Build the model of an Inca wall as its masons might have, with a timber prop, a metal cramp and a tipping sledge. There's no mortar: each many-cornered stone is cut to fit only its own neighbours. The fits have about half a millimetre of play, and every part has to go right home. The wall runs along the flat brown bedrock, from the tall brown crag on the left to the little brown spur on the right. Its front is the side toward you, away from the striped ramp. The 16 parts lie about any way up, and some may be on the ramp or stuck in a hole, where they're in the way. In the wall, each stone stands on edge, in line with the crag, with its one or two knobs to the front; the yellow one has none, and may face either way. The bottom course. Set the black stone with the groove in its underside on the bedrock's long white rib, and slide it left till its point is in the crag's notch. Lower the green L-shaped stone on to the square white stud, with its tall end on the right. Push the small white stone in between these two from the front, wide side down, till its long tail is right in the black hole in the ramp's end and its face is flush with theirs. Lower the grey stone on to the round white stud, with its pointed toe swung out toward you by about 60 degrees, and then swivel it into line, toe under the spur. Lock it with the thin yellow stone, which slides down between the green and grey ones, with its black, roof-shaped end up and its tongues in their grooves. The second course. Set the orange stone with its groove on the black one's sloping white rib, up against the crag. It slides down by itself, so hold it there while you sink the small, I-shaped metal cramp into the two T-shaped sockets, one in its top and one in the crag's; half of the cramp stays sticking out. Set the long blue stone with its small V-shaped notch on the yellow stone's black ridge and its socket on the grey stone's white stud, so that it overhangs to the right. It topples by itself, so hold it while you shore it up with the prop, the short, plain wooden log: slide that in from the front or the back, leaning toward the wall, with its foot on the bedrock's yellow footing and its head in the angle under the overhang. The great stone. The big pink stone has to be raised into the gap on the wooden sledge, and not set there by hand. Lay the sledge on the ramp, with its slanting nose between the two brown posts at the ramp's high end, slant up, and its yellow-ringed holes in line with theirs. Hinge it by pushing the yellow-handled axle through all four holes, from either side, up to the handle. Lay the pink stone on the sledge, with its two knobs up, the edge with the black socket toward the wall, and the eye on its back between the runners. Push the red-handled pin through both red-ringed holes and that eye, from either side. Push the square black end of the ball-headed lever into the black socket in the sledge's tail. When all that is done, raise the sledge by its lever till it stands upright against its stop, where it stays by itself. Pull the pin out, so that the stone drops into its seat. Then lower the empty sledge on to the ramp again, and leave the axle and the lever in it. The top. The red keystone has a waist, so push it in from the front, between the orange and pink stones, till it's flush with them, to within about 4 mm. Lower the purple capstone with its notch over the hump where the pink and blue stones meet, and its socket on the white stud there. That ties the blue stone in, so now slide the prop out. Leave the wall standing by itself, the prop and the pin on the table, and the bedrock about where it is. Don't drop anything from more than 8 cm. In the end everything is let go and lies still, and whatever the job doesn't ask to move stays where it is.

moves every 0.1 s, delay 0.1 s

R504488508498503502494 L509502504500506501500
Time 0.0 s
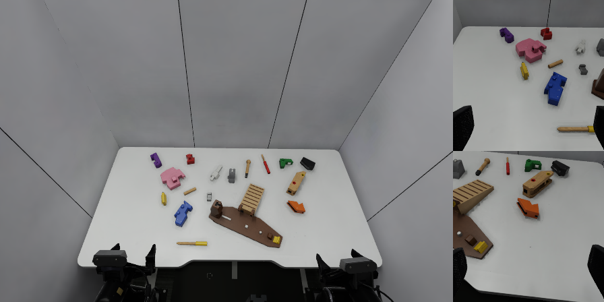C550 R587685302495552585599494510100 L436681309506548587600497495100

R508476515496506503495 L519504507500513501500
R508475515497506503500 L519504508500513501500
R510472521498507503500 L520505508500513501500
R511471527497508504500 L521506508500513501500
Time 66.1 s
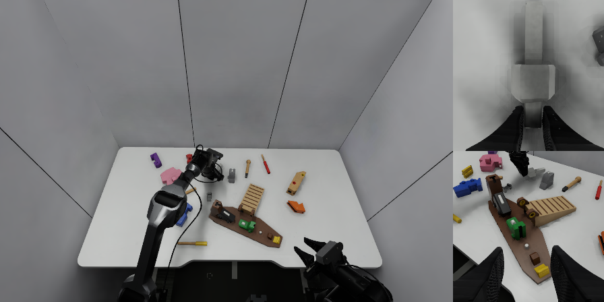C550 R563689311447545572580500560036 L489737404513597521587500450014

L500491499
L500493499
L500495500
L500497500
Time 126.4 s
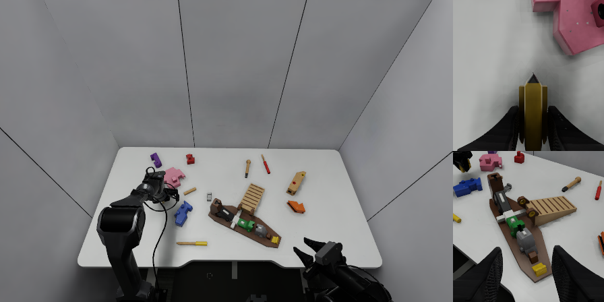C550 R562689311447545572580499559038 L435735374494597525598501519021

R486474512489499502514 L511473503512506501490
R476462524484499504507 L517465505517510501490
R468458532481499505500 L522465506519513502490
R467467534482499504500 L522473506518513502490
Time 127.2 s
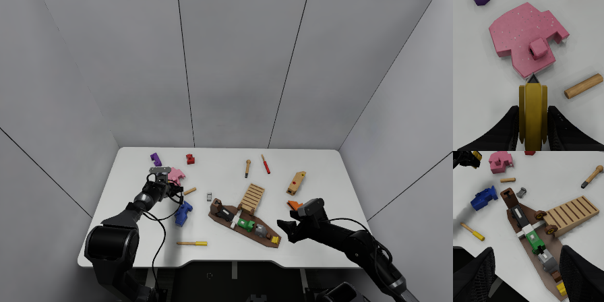C550 R549673327444562556580521557052 L445718378500585553600498503021

R475495524490499502500 L519490504510510501490
R470495530488499502500 L524488505512511501490
R478495521491500502500 L518491504509509500490
R477499521491500501500 L519492504509509500490
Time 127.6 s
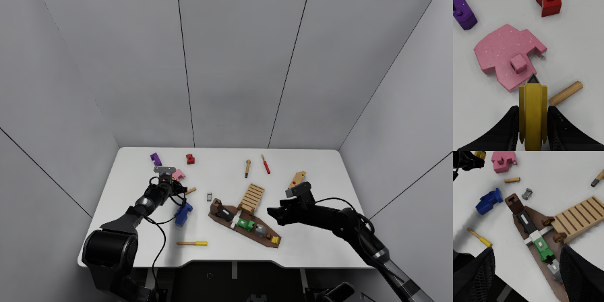C550 R542672336444567548579528554052 L450715379505579561600500493021

R474502524490500501500 L522491503509510499490
R470504529489500502500 L528489503511511499490
R478503520492500502500 L521492502509509500490
R477506520492499501500 L521489505510508498490
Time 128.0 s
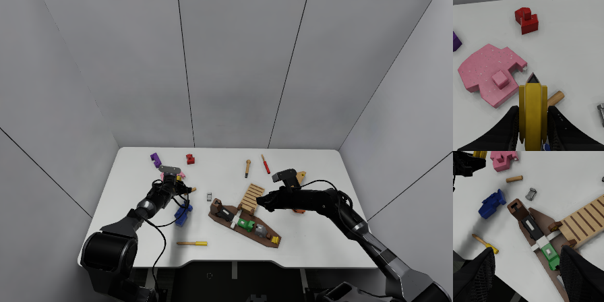C550 R534674344443572541580535550052 L456711381511573567599500483021

R474509523491499501500 L523485507512508497490
R473510523491500501500 L524484508513509496490
R482507514494500501500 L522491502509508498490
R490502505497500501500 L520499495504508500490
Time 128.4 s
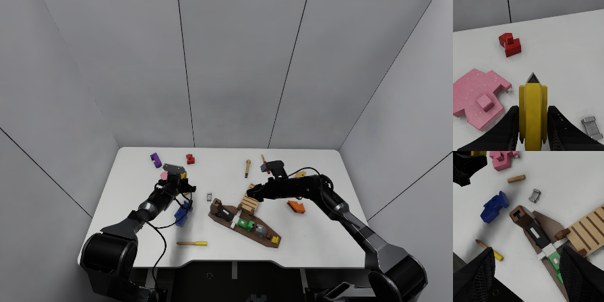C550 R528677352443575534579539546052 L462707383519565574597500475021

R494498500 L529499492505511500490
R495498499 L538495492509515499490
R496498499 L545490493512518498490
R496498499 L547487493514519497490
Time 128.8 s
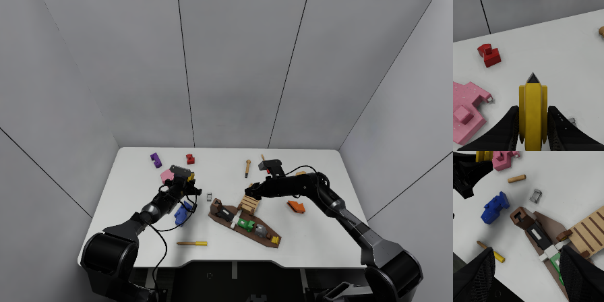C550 R527678353443575533579540546052 L469706382526561575594501467021

R497499499 L537490493510515497490
R498499500 L537492491509515497490
L540494488509516496490
L536496488508514496490
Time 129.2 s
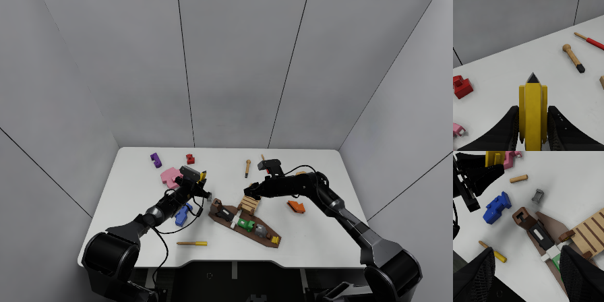C550 R526677353442575533579541546052 L482701380542549576586505449021

L537497486507515495490
L539498483507516495490
L536500483506515496490
L537499480506515495490
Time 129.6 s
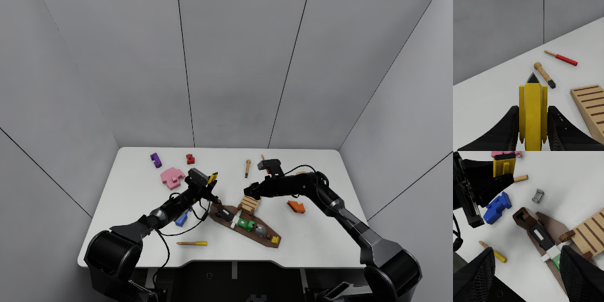C550 R526677353442575533579541546052 L494697377556540573578506437021

L538498477506516495490
L534499478506515495490
L534499475506515495490
L532499474505515495490
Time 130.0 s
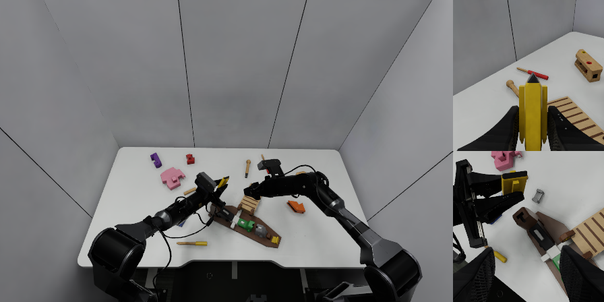C550 R526677353442575533579541546052 L503695372567532567569507428021

L530499475504515495490
L522501481503511496490
L518502482502509497490
L516503482501508497490
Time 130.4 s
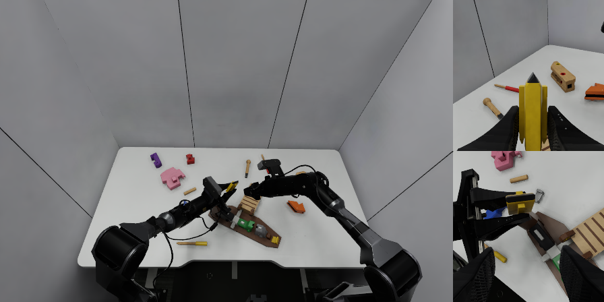C550 R526677353442575533579541546052 L512692365577524559559509419021

L515504482501508497490
L514504484501508497490
L512505486500507498490
L511505487500507498490
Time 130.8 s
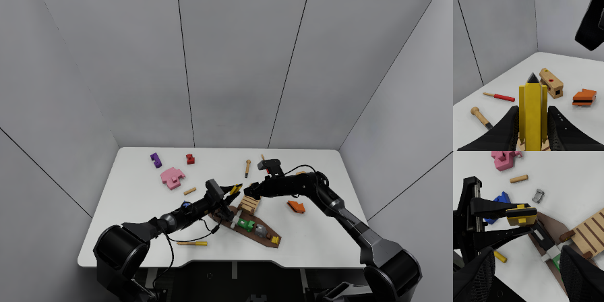C550 R526677353442575533579541546052 L515691362581520555555509417021

L511505487500506498490
L511505487500506498490
L510505487500506498490
L507506489499505499490
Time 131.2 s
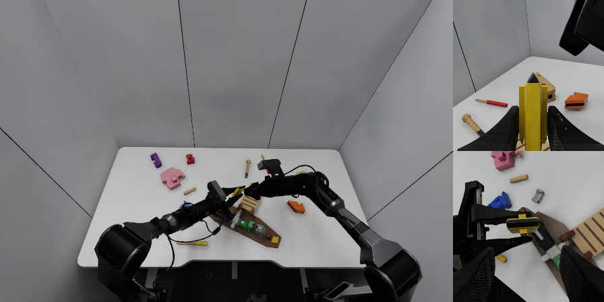C550 R526677353442575533579541546052 L518690360584517552551510414021

L506507491499504499490
L505507492498503500490
L504507493
L504507494
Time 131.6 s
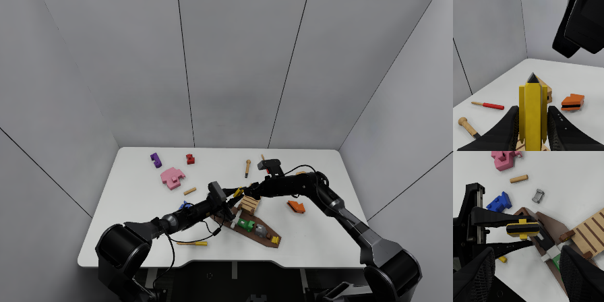C550 R526677353442575533579541546052 L519690359585516550549510414021

L503507494
L503507495
L502504496
L501502498
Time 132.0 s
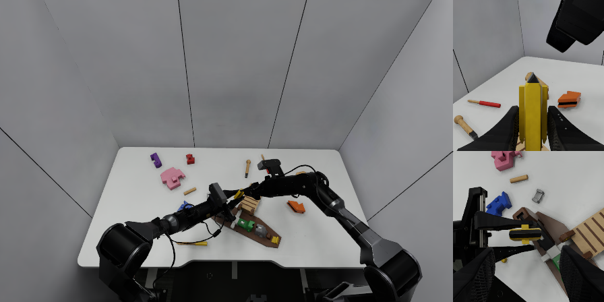C550 R526677353442575533579541546052 L519692357586518549548509413021

hold
hold
hold
hold
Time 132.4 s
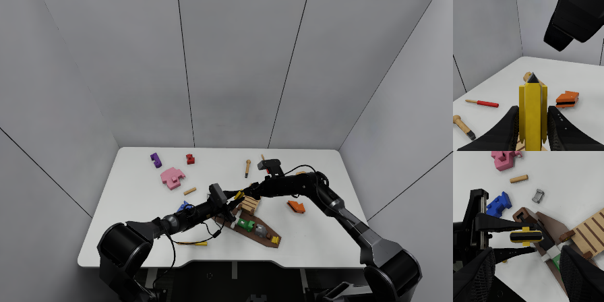C550 R526677353442575533579541546052 L520692357586517548547509412021

R494506503500499501500
R489512505
R490511505
R490511506
R491512506501500501500
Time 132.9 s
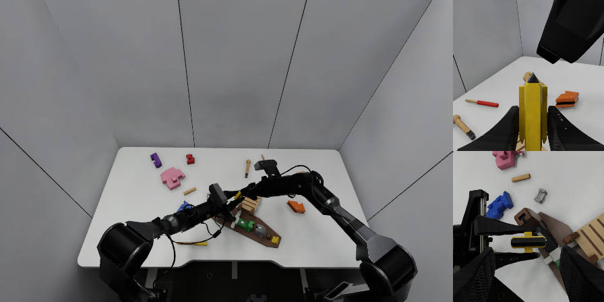C550 R523680354441575531578542546052 L520692357586517548547509412021

R491513506
R494510504
R495509503
R495508503
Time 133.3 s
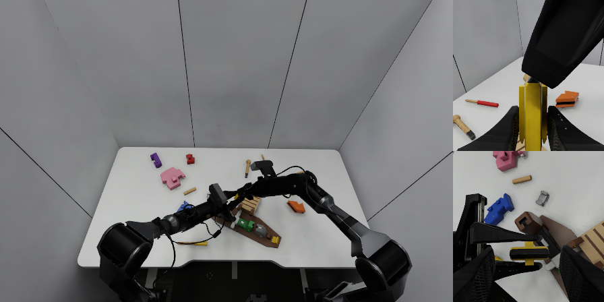C550 R521683355441574531578543546052 L520692357586517548547509412021

R495509503
R495510503
R495510503
R496508503
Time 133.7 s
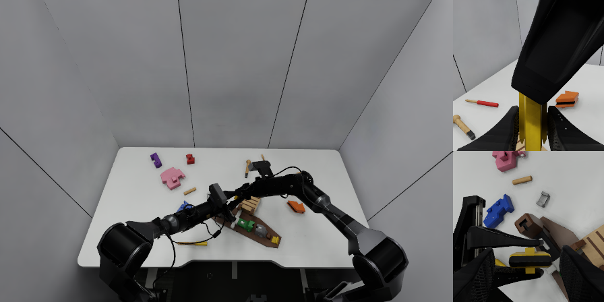C550 R519685356441574531578543546052 L520692357586517548547509412021

R498506502
R499504501
R500503501
R500503500
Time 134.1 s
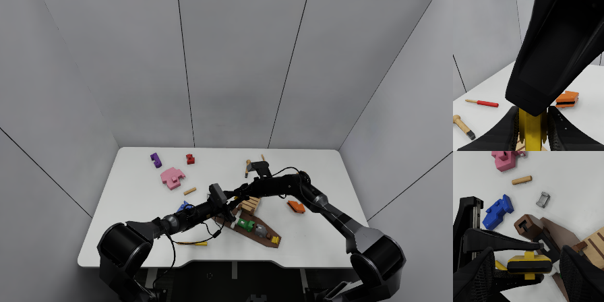C550 R518686357441574531578543546052 L520692357586517548547509412021

R500503500
R500503500
hold
hold
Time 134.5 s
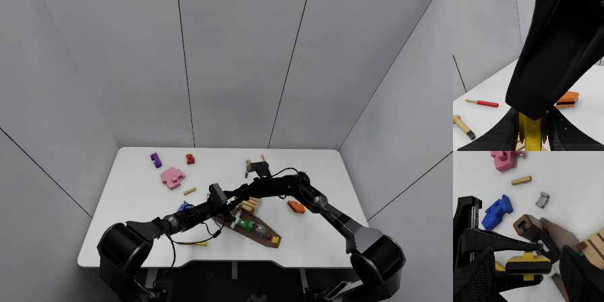C550 R518686357441574532578542546052 L520692357586517548547509412021

hold
hold
hold
R500499500500500500460
R500499500500500500460
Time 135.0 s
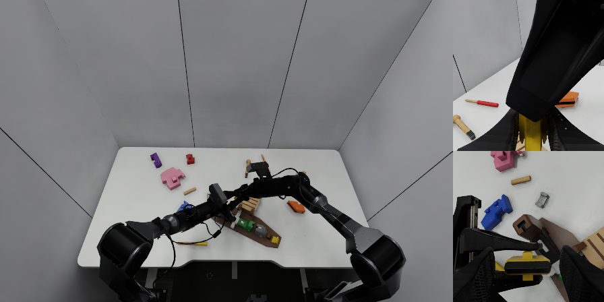C550 R518687357441574532578542546044 L520692357586517548547509412021

R500499500500500500463
R500499500500500500467
R500499500500500500467
R500499500500500500467
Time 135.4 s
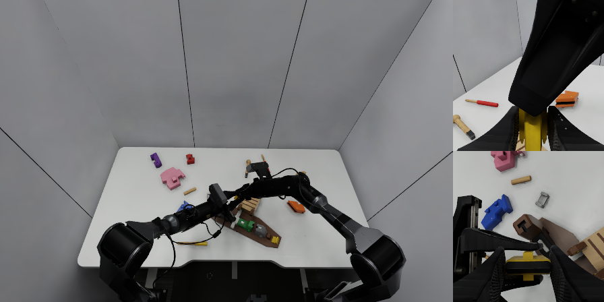C550 R518687357441574532578542546034 L520692357586518548547509412021

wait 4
L500500501501500500523
L500499500501500500523
L500500500500500500518
hold
hold
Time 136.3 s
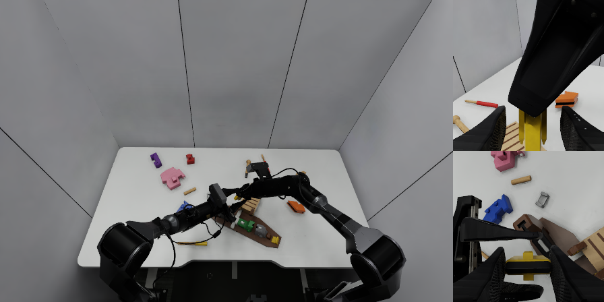C550 R518687357441574532578542546034 L520692357586517548547508412043

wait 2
L489498494
L478497488
R504508497502496496490 L466490487502496501500
R508516494505491493490 L462482490504493502500
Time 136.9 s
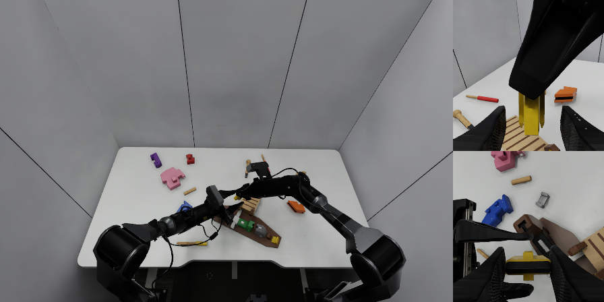C550 R518686357441574532578542546034 L517693355586519548547508412043

R509519493506490492490 L468482494504492502500
R512524490507488491490 L467482499504488505500
R514525490508487490490 L464481503504484507500
R512517494508490492490 L471485505503486505500
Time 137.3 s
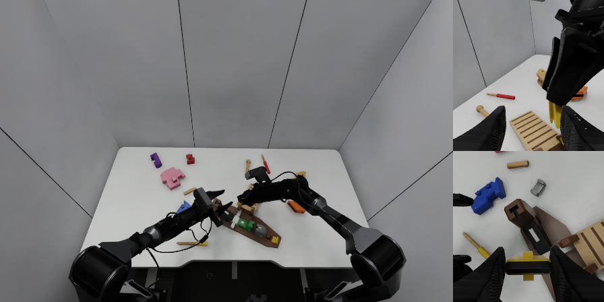C550 R520693353444578528575533558034 L505686353580518557555514418043

R512515494508491493490 L468487503502485505500
R513516493508490493490 L464487499501484505500
R513516493508490493490 L465488498501485505500
R513516493507490493490 L464491493498485504500
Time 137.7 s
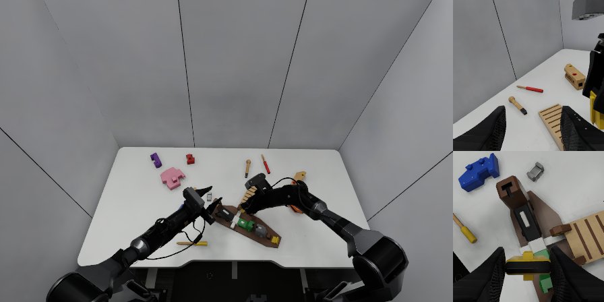C550 R523699350447581526569523568034 L494680354569520570567521429043

R514516493507490493490 L462493487496485504500
R514516493507490493490 L460495483495485504500
R514517493507489493490 L463503477492488504500
R514516493507489493490 L467510472490491503500
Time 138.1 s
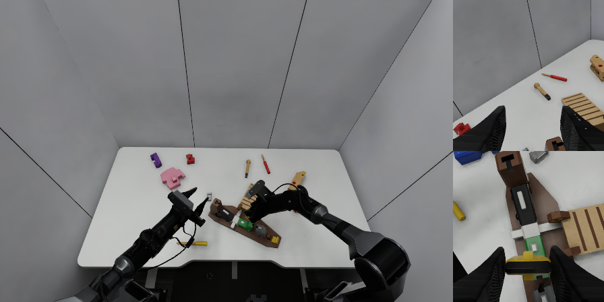C550 R526704347450583524563515577034 L483677351556524579576522439043

R515516493507490493490 L469514468488492503500
R512512495506493495490 L477512475490495502500
R512514495505493495490 L482510471491497499500
R512518495505492495490 L486509465491499496500
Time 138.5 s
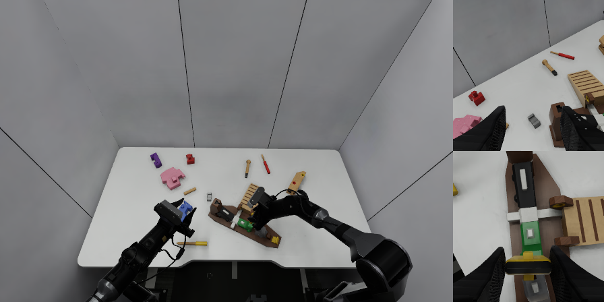C550 R530709344454586523553506585034 L472680341547534581581520444043

R512519494505492495490 L487509463492501496500
R509518497504495497490 L491512461491503496500
R505516500 L495515460490506496500
R503514502 L498517462490507498500
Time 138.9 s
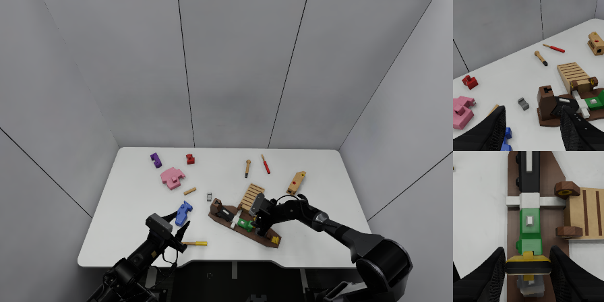C550 R532714342456587522545500589034 L468682329550537578581511443043

R503512501 L499515470492506499500
R504510501 L500512475494506499500
R504508501 L502510478496506499500
R504507501 L502508480496505499500
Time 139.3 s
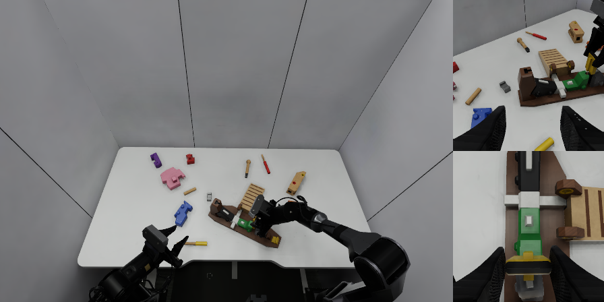C550 R532716342455586523544499590034 L468686320556542571577505436043

R504507500 L502507482497505499500
R504507500 L502506485497504500500
R504506500 L502505487498503500500
R504506500 L502505488498503500500
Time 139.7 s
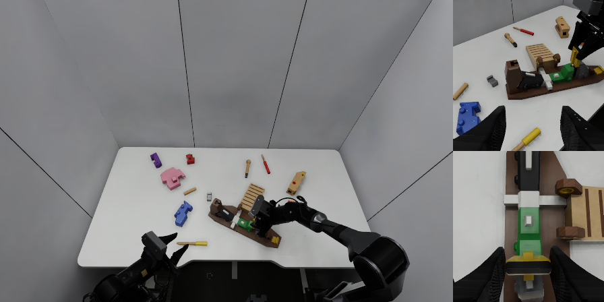C550 R532717342455586523544499590034 L469688315560543567573502432043

R504506500 L502505489498503500500
R504506500 L502505489498503500500
R503505501 L501504491
R502503501 L500503494
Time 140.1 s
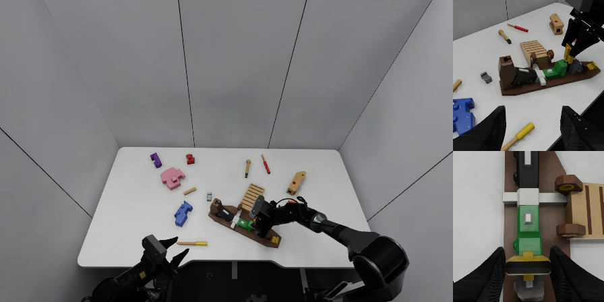C550 R533718342455586523545499589034 L469689312562544565572501430043

L500502496
L500501497
L500501497
L500501497
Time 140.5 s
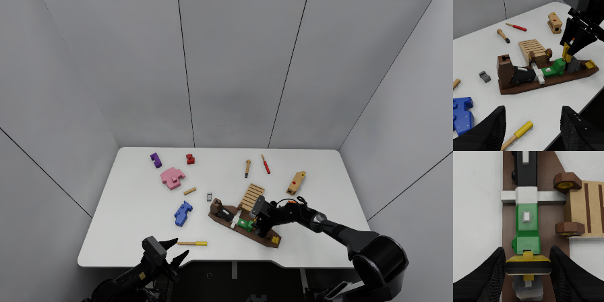C550 R533719342456587523546499589034 L469689311563545564571501430043

L500501498
hold
hold
hold
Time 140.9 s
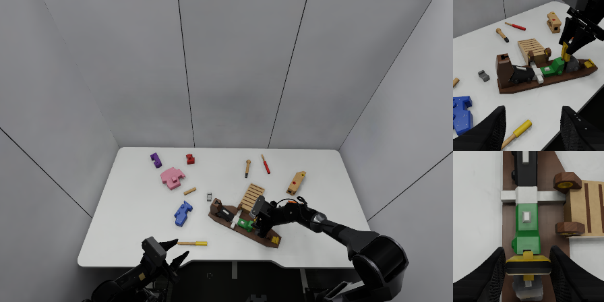C550 R533719342456587523546499589034 L469689310563545564571501430043

R500501499
hold
R499501499
R499501499
R499502498
R499502498
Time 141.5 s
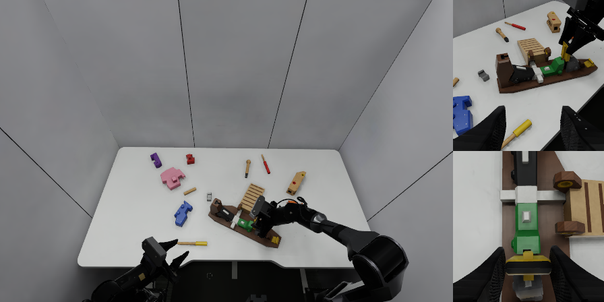C550 R533719342456586524546499589034 L469689310563545564571501430043

R499503497
R499503497
R500505497
R501507497
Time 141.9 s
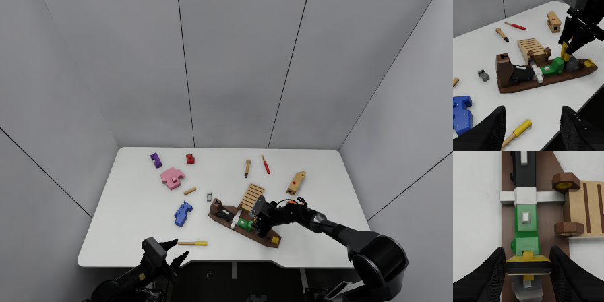C550 R533719343455586524547499588034 L469690310563545564571501430043

R501507497
R501507496
R501507496
R501507495
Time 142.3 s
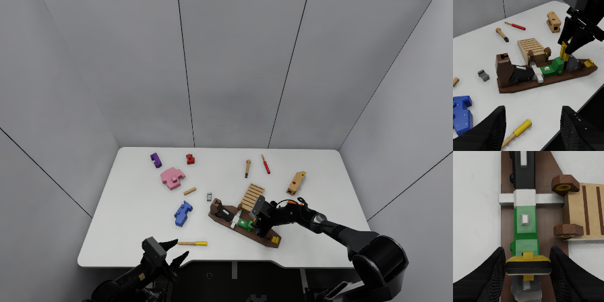C550 R533719343455585525546499589034 L469690310563545564571501430043

R501507495
R501507495
R501507496
R502506496
R502506496
R502506496
R502506496
R502506496
R502506496
R501503497
R501500497
R501497497
R500494498
R500495497
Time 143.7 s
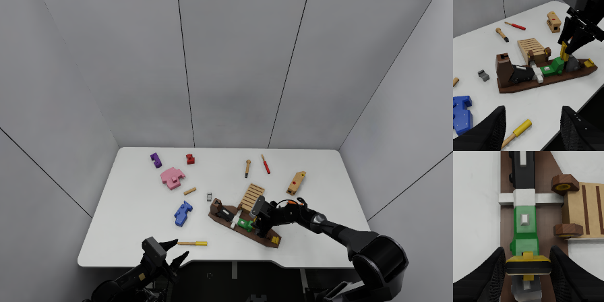C550 R533719343455586525547499588034 L469690310563545564571501430043

R499495498
R499495498
R498495498
R498495498
R499495498
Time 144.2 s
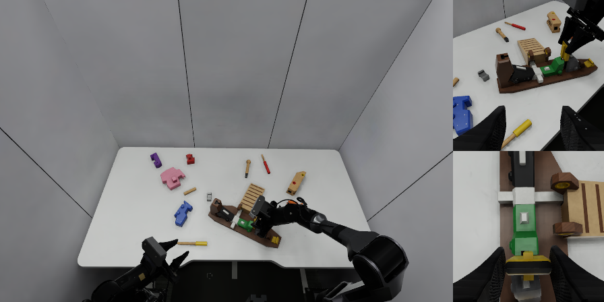C550 R533719343456586525547498588034 L469690310563545564571501430043

R499495499
R499495500
R498495501
R498495502
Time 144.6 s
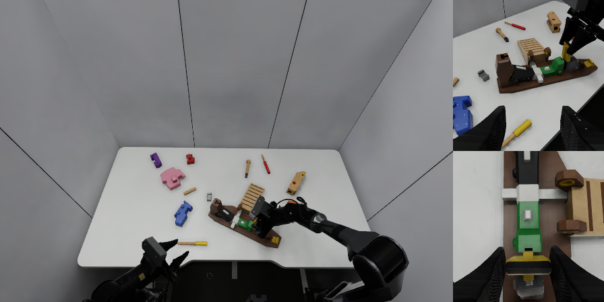C550 R533719342456587523545500589034 L469690310563545564571501430043

R498495503
R499496503
R499497503
R499498503
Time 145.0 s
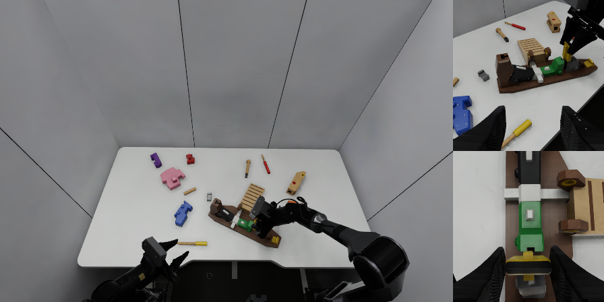C550 R533718341456587522545500589034 L469690310563545564571501430043

R500499503
R500499502
hold
hold
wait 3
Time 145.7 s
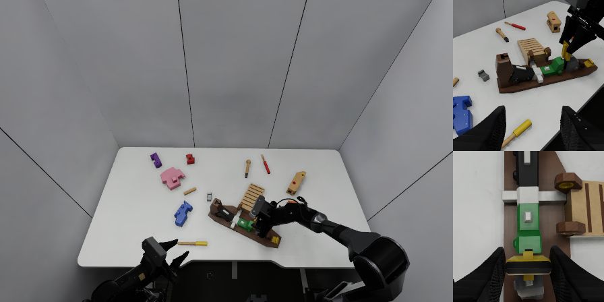C550 R533718342456587523546500589034 L469690310563545564571501430043

hold
R500501500
R500502499
R500503499
R499504498
R500504498
R500504497
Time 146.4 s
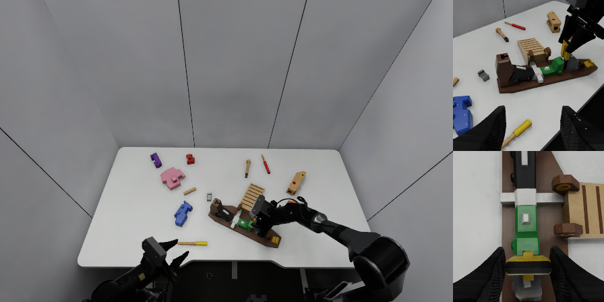C550 R533718343456586524546499589034 L469690310563545564571501430043

R500504497
R501504497
R501504497
R501504497
R500504497
R500503498
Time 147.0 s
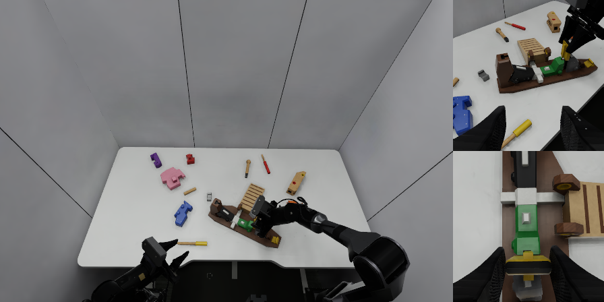C550 R533718342456586524546499589034 L469690310563545564571501430043

R500502499
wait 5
R500501500
hold
R500502500
R500502499
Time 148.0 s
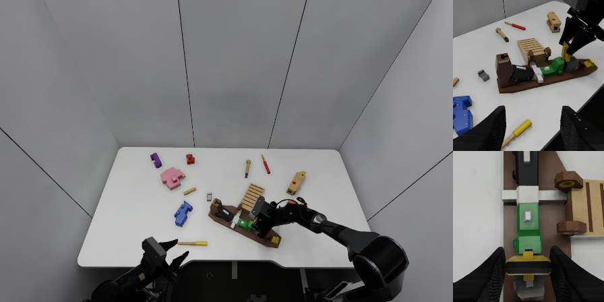C550 R533719342456587523546499589034 L469690310563545564571501430043

R500502499
R500503499
R501505499
R501507499
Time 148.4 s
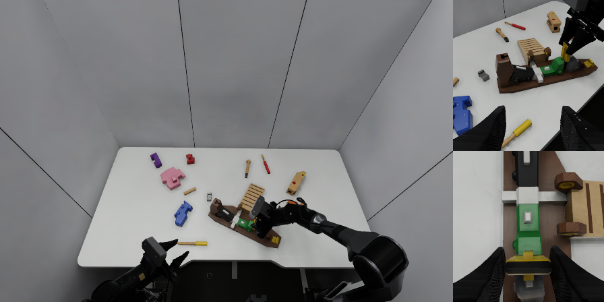C550 R533719342455586524546499589034 L469690310563545564571501430043

R501507498
R502506498
R501502499
R501502499
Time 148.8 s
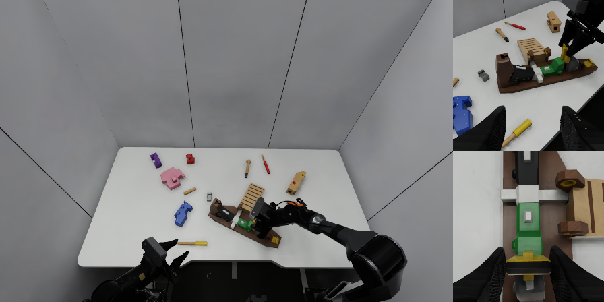C550 R533720342456586524546499589034 L469690310563545564571501430043

R501502499
R501502499
R501501499
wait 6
R501506499
R501512499
R500516500
R500517500
